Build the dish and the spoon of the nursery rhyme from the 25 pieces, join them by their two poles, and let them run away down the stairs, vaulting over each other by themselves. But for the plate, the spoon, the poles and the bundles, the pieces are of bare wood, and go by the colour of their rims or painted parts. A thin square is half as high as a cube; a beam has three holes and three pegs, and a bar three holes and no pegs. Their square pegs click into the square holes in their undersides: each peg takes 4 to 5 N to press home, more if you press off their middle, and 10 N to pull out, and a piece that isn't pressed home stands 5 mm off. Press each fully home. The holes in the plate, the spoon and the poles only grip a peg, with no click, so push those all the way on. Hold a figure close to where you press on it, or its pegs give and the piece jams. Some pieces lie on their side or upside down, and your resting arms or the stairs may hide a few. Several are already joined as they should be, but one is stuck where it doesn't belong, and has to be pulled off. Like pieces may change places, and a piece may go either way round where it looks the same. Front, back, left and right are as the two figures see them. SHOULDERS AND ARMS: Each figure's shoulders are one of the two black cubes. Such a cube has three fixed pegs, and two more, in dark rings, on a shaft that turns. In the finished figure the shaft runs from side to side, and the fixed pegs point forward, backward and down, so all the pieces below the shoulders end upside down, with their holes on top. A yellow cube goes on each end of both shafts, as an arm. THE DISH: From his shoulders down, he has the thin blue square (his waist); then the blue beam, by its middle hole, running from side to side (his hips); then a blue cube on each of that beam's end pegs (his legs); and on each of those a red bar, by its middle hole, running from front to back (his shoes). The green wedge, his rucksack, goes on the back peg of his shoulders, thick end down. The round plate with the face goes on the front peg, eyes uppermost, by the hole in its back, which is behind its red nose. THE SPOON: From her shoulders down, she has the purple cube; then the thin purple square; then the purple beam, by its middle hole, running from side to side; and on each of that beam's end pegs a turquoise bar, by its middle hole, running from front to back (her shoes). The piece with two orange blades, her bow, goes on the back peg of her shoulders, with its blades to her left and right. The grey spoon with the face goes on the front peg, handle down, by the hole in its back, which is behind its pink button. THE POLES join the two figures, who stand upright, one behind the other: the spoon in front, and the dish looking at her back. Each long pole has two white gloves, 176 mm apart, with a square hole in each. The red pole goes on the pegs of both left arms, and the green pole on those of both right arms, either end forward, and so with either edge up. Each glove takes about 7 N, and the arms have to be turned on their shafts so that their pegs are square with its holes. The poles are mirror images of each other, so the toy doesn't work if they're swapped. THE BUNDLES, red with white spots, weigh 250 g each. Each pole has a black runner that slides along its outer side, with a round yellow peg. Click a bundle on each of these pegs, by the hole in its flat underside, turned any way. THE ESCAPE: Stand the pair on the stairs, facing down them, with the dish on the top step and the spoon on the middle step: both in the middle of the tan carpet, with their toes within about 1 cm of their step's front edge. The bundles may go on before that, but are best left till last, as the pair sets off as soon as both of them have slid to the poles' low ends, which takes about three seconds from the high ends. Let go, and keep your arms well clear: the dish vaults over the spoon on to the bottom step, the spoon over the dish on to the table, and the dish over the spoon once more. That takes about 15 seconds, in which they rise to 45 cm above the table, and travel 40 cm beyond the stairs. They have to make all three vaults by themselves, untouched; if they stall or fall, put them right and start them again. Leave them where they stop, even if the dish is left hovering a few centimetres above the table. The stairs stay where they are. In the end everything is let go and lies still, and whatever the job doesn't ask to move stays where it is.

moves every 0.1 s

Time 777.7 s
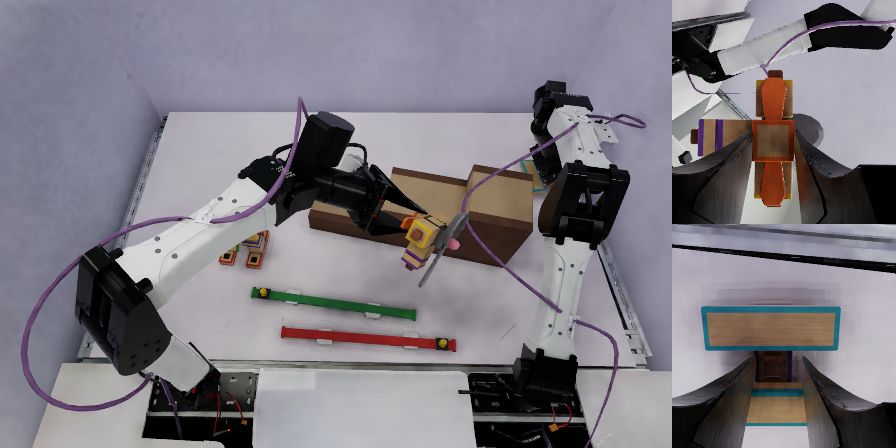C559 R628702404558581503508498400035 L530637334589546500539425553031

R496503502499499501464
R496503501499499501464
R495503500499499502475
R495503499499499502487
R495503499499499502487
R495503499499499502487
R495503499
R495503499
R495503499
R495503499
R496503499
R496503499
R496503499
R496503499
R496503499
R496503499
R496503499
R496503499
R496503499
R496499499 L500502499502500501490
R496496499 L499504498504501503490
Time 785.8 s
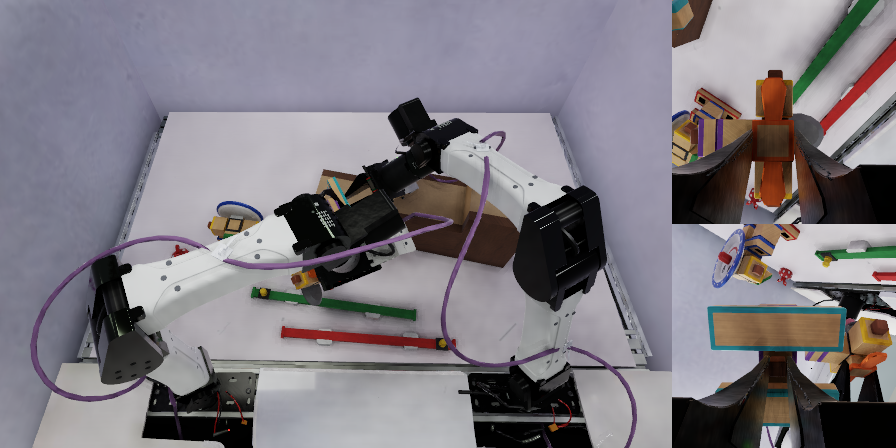C559 R499664358425566490545539420013 L494667327514593534536527411031

R500474498503500506490 L478500497502501509490
R500474498503500506490 L479500497502501509490
R500474498503500506490 L479500497502501509490
R500474498503500506490 L479499497502501508490
R500474498503500506490 L479499497502500508490
R500475499503500506490 L479500497502500508490
R500479499503500505490 L480500497502500508490
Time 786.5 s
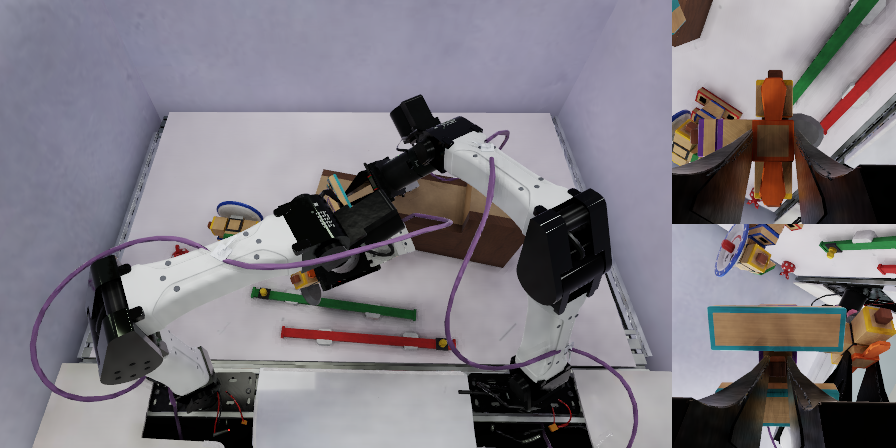C559 R499659357423563491544542420013 L494667327514593534535528411031

R499487501502500503490 L480500497502500508490
R499495502 L480500497502500508490
R499498504 L480500497502500508490
R499498504 L480500497502500508490
R499498504 L481500498502500508490
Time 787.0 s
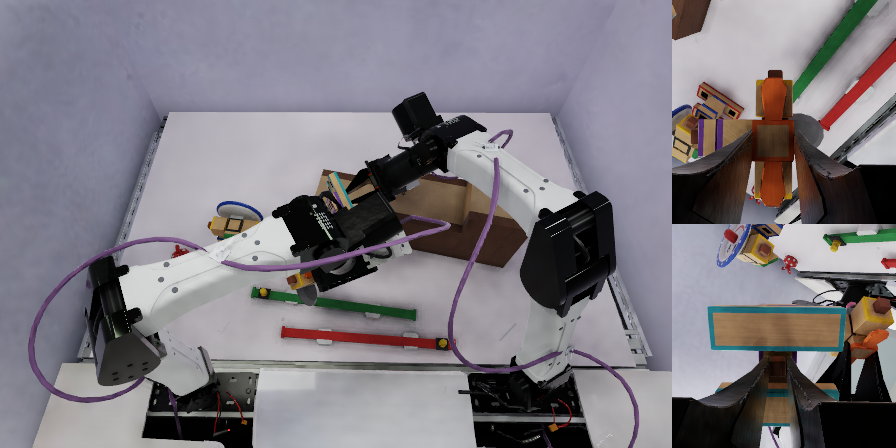C559 R499658357422563491544543421013 L492667326511593535534529411031

R499498504 L486499499502501506490
R499498504 L492499500501501504490
R499498504 L496500500
R499498503 L498501500
R499498503
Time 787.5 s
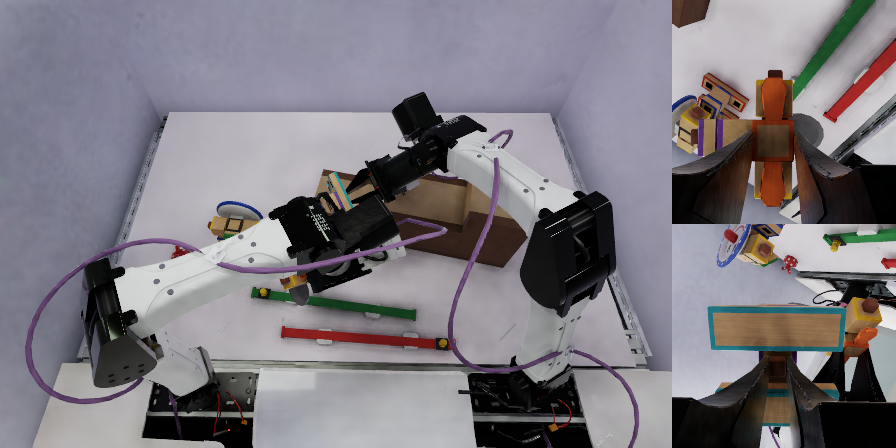C559 R499658357422562491544543421013 L489666326508593536533532411031

R499498503
R499498503
R499498503 L494501502503505506490
R499498503 L488501504505510512490
R498498503 L484501506507514516490
R498499502 L482500507508516519490
R499500502 L481499509508516520490
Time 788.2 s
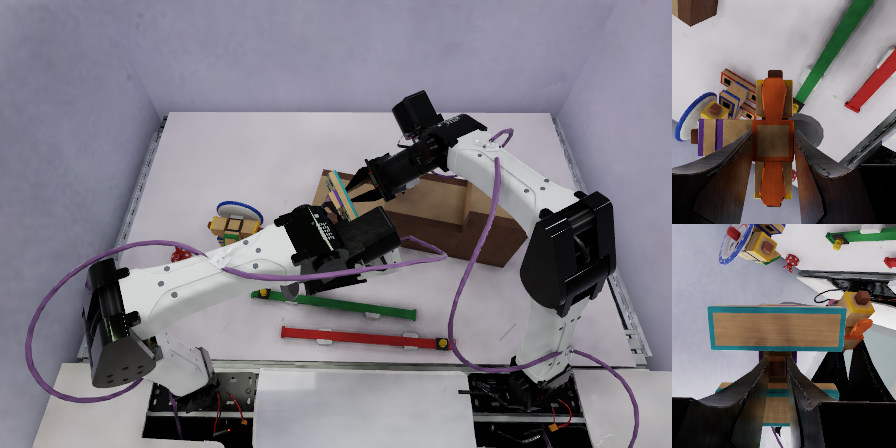C559 R498657357422562492543544421013 L486667327500591541517540410031

R499501502 L481497510508516521490
R500501502 L481496511508516521490
R499501501 L481496511508516522490
R499502501 L482497510508517523490
R499502501 L482496510508516523490
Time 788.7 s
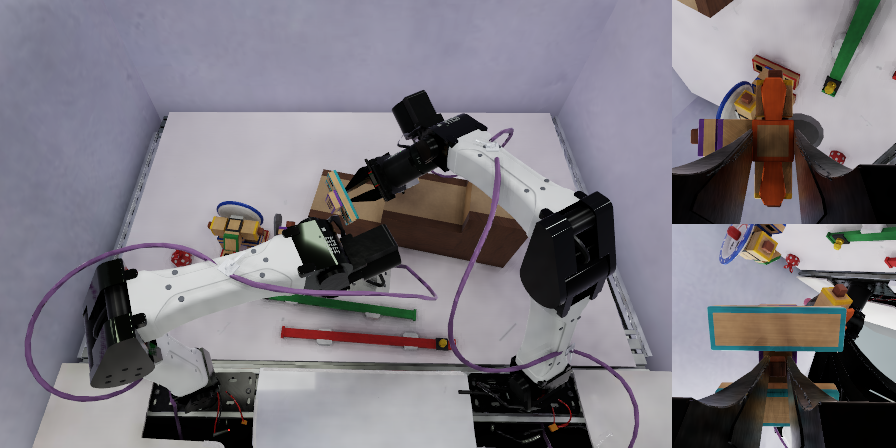C559 R498657357422562492543544421013 L481667330489586550488548413031

R500502501 L484495511508516523490
R500502501 L484493512508516523490
R499502501 L485492512508516524490
R499502501 L486492511508515524490
R499502501 L488492511508515524490
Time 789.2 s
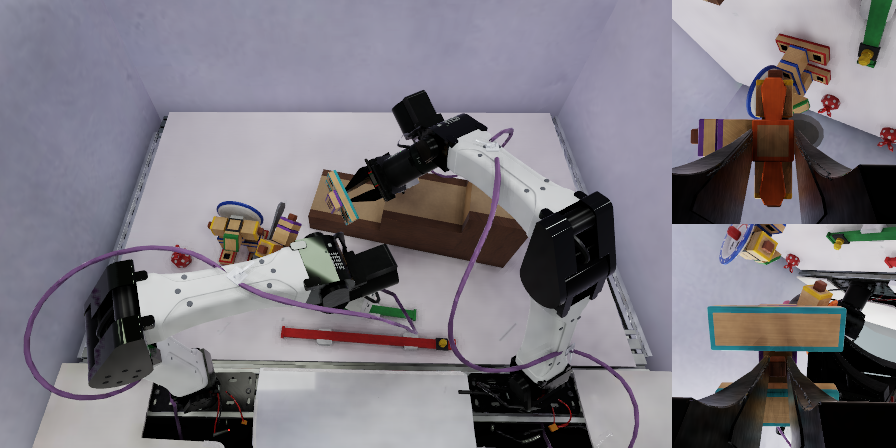C559 R498657357422562492543544421013 L476667333479578559460548422031

R500502502 L489492511508515524490
R500502502 L489492511508515525490
R500502501 L491492511508515525490
R499502501 L493491511508514525490
R499502501 L495490511508514525490
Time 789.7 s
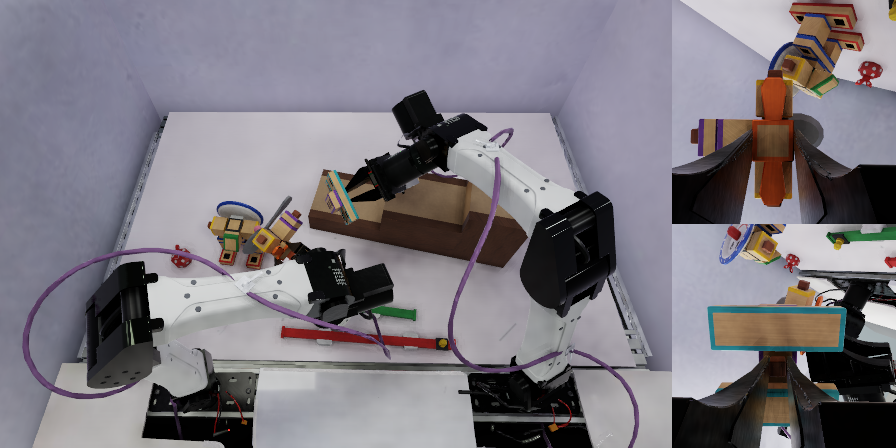C559 R498657357422562492543544421013 L473666335471568568435538434031

R499502501 L496490511508514525490
R499502501 L496492510508514526490
R499502501 L498493509507514527490
R500502502 L500492509508514527490
R500502502 L503492509507512525490
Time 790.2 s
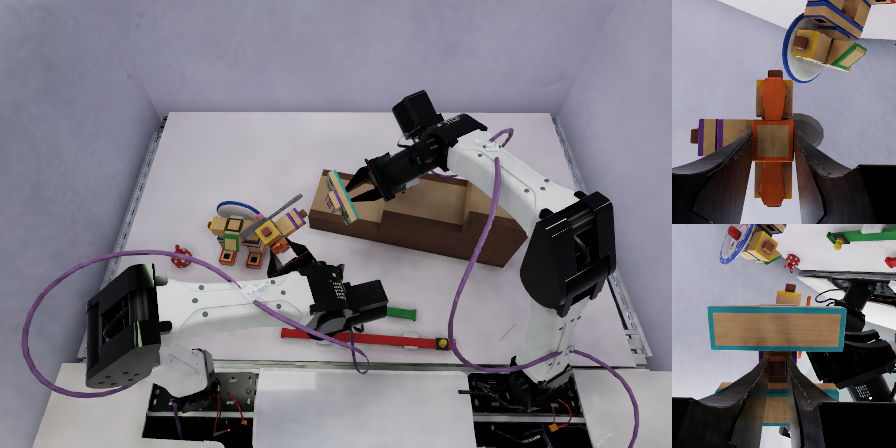C559 R498656357422562492543544421013 L471665336467555577417522448031

R500502501 L504492509507511523490
R499502501 L507493509506508518490
R499502501 L509495509505506515490
R499502501 L508496507504504511490
R499502501 L507497506504503508490
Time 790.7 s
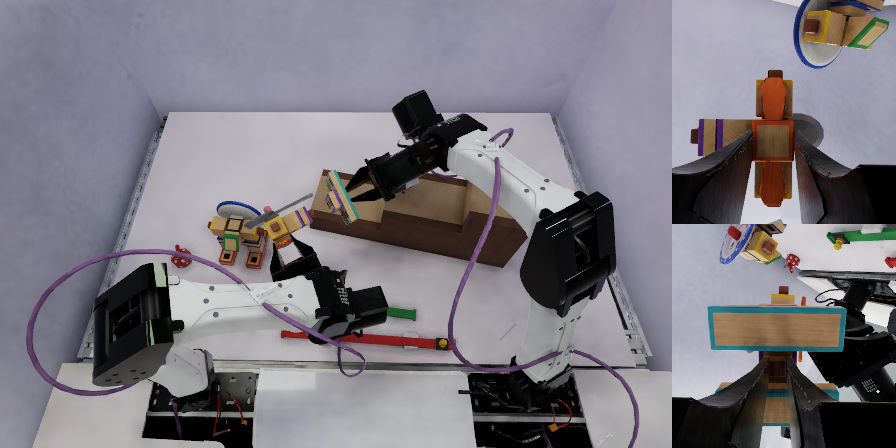C559 R498656357422562492543544421013 L473664338466548581411511456031

R499502501 L505496505504502506490
R500502501 L505496504504501505490
R500502501 L504496504504501505490
R500502501 L504496504504501505490
R500502501 L504496504504501504490
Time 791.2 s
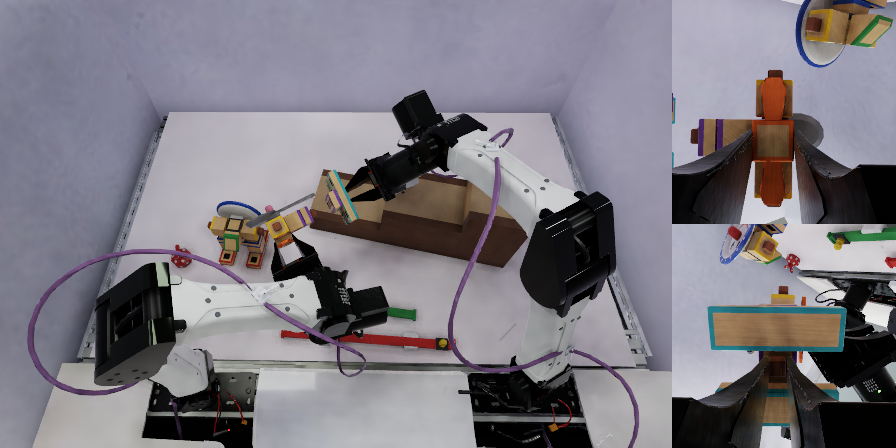C559 R498656357422562492543544421013 L473664338466547581411510456031

R500502501 L503496504504501504490
R499502501 L503496504504501504490
R499502500 L503496504504501504490
R499502500 L503496503503501504490
R500502501 L503497503503500504490
R500502501 L503497503503500504490
R500502501 L503496503503500504490
R499502500 L503496503503501504490
R499502500 L503496503503501504490
R499502500 L503496503503501504490
R500502501 L503496503503500504490
R500502501 L503496503503500504490
R500502501 L503497503503500504490
R500502501 L502496503503500503490
R500502501 L502495503503500503490
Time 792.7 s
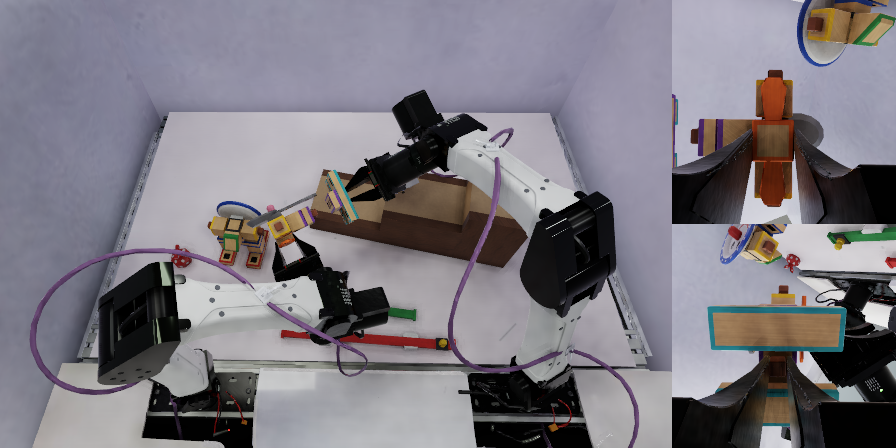C559 R498656357422562492543544421013 L473664339465546582410509457031

R500502501 L502495502503500503490
R499502500 L502495502503500502490
R499502500 L502496502503500502490
R500502500 L502496502503500502490
R500502501 L502496503503500502490
R500502501 L502496502503500502490
R500502500 L502496502503500502490
L502496502502500502490
R500502500 L502496502502500502490
R500502500 L502496502502500502490
R500502500 L501496502502500502490
R500502501 L502496502502500502490
R500502500 L502496502502500502490
L502496502502500502490
R499502500 L502496502502500502490
R500502501 L501497502502500502490
L501497502
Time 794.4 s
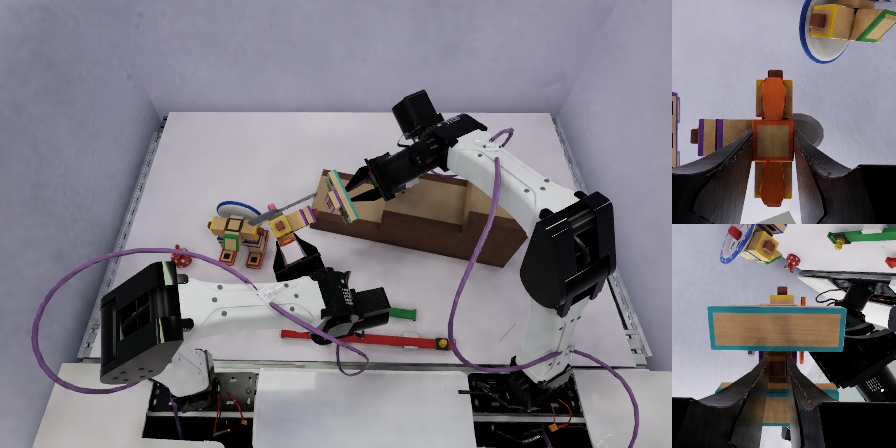C559 R498656357422562492543544421013 L474664339465545582410509457031

L500497501
L500497501
L500498501
L500498501
L500498501
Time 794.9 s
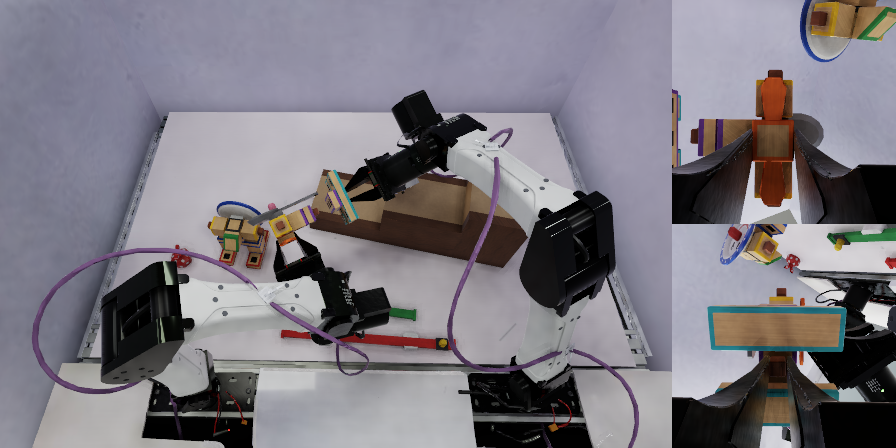C559 R498657357422562492543544421013 L474664339465544583410509457031

L500498501
hold
hold
hold
hold
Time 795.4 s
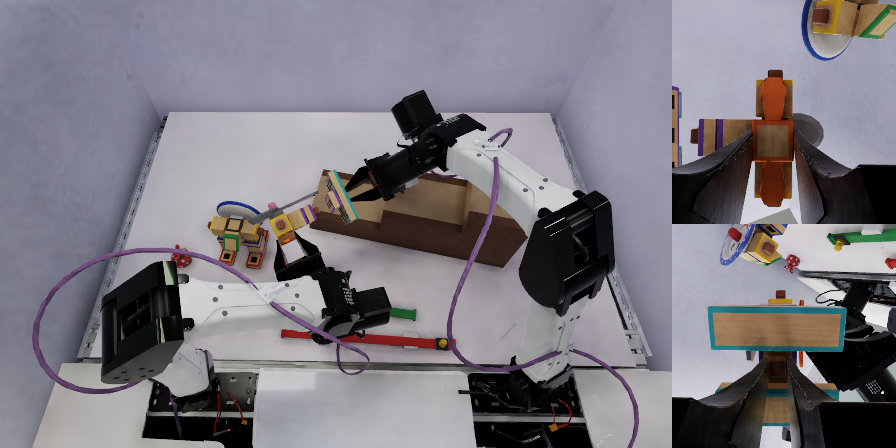C559 R498657357422562492543544421013 L474663339465544583410509458031

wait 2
R499501498499500501490
R498501497
R496502495497500502490
R494504494495500503490
R496505495495500502490
R496507494495500501490
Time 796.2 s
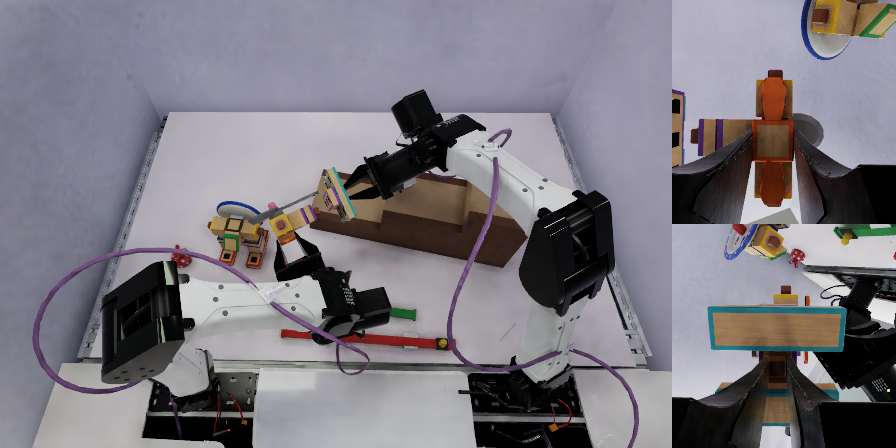C559 R497656358420559492541544420013 L474663339465543583410508458031

R497509493495500500490
R495510492496500500490
R495511491496500500490
R494510491497500499490
R495508492
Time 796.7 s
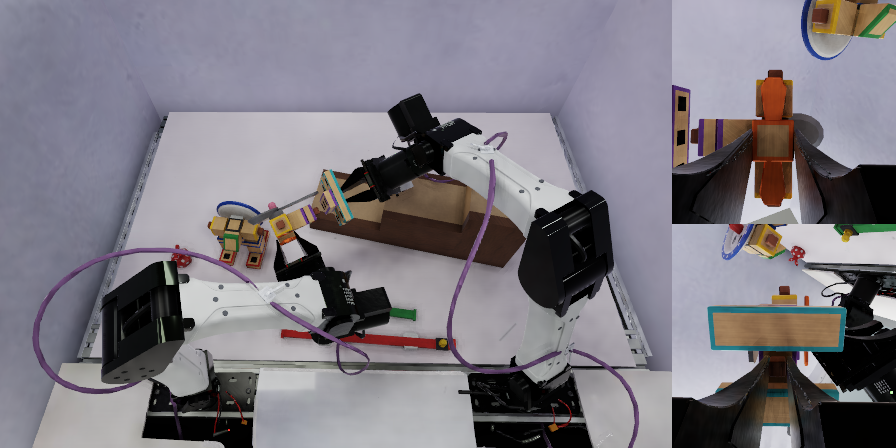C559 R496657357419558490541543420013 L474663339465543583410509458031

R495506493
R496506494
R498507494
R498507494
R499507495
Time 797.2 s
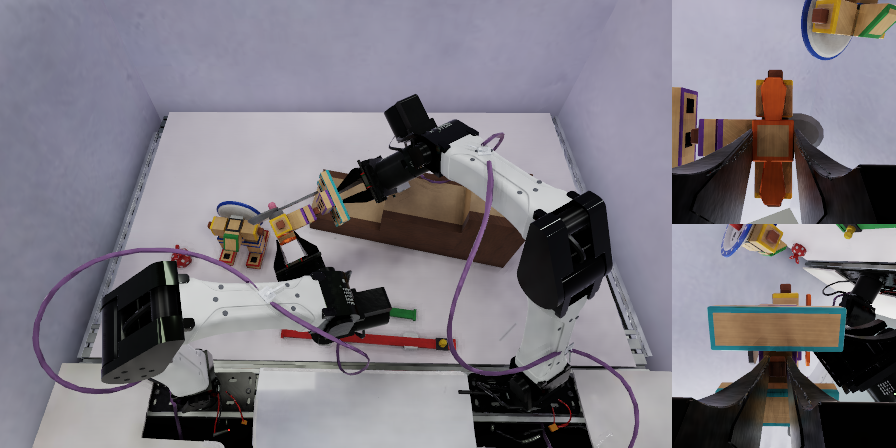C559 R494656356419558490541543420013 L474663339465543583410509458031

R500508495
R501508495
R501508495
R501508495
R501508495
R501508495
R501506495
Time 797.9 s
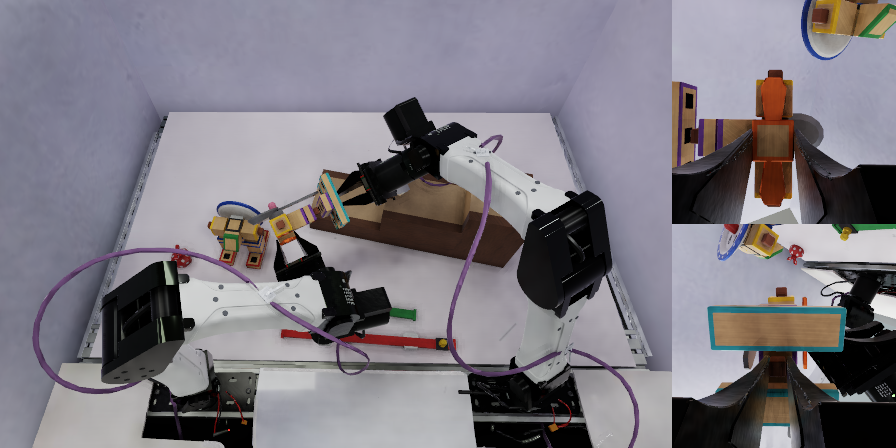C559 R494658355420558489541541419013 L474663339465543583410509458031

R500502497
hold
R500497501
R500497501
R501497501
R501497500
R501497500
R501497501
R501497501
R501497500
R500497499
R499496498
R499496498
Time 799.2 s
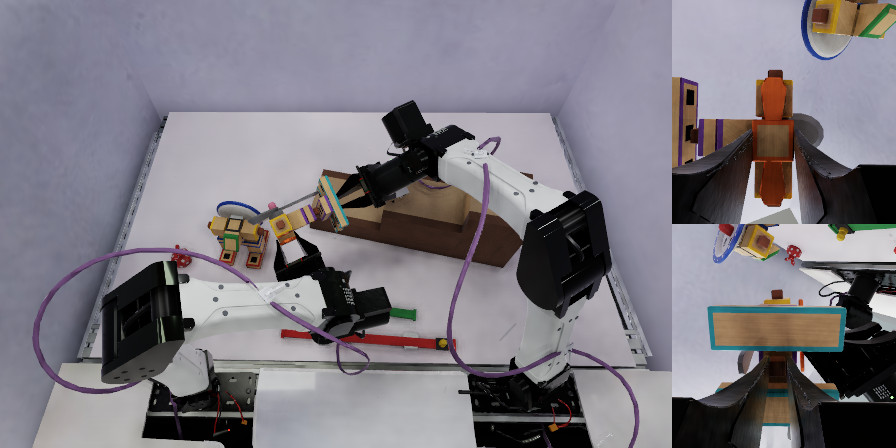C559 R494659355420559488541540418013 L474663339465543583410509458031

R499496498
R500496499
R501496500
R501497500
R501497500
R501496500
R501496500
R501496500
R501496500
R501496500
R501496500
R501496500
R501496500
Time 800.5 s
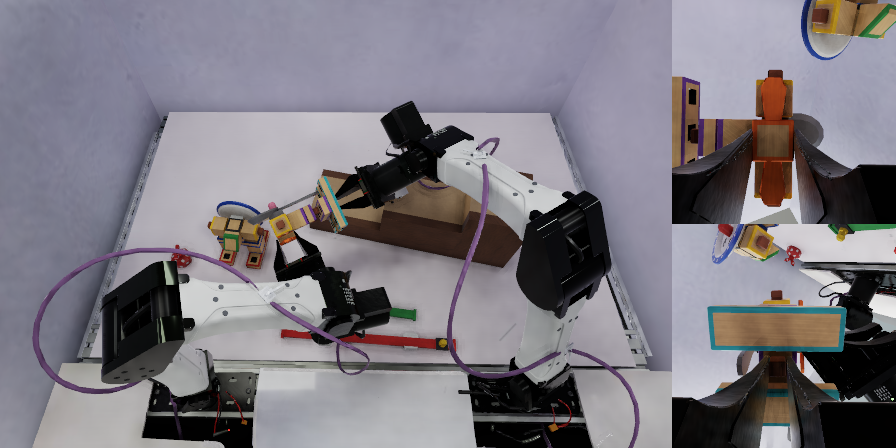C559 R493659354420559489541541418013 L474663339465543583410509458031

R501496499
R501497499
hold
hold
R500502500
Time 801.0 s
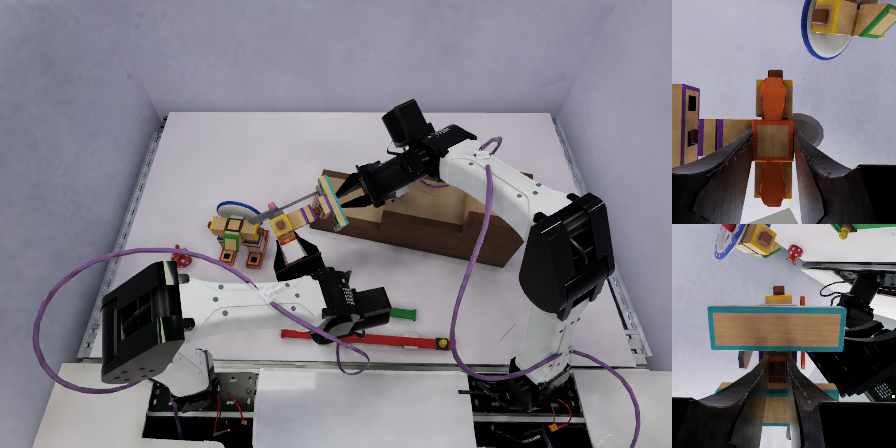C559 R494658354420559490541542419013 L474663339465543583410509458031

R500502500
hold
hold
hold
R500502500
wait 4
R497502499
R494503498
R493504498
R494503499
R495502498
R495501498
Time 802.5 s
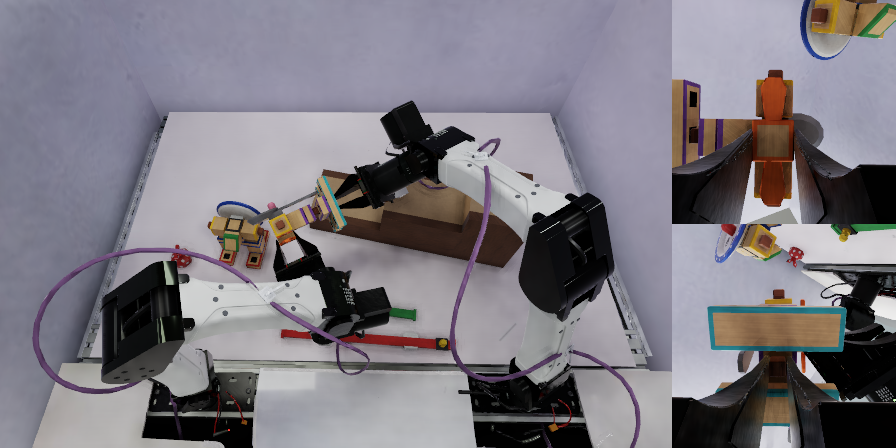C559 R493658354420559490540541418013 L474663339465543583410509457031

R495501497
R495501497
R496501497
R496501497
R496501497
R495501497
R495501497
R496501497
R496501497
R496501497
R496501497
R496501497
R496501497
R497501497
R497501497
R498501497
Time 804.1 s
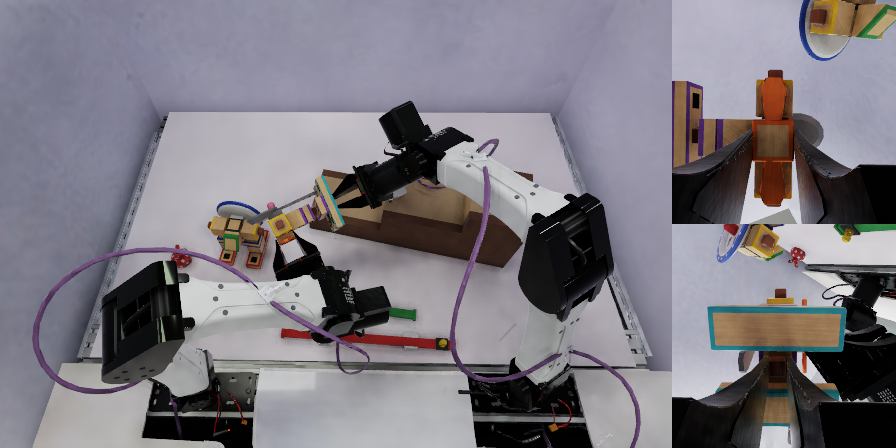C559 R492658354420559491540542419013 L474663339465544583410509457031

R499501497
R502501499
R502501499
R502501499
R502501499
R502501499
R502501499
R502501499
R502501499
R502501499
R499500499
R497500498
R492498491498496501490 L504498501502501500490
R487496485497492502490 L508496502503503499490
R483495480497489502490 L512494503504504499490
R479493475497487503490 L515491504506504499490
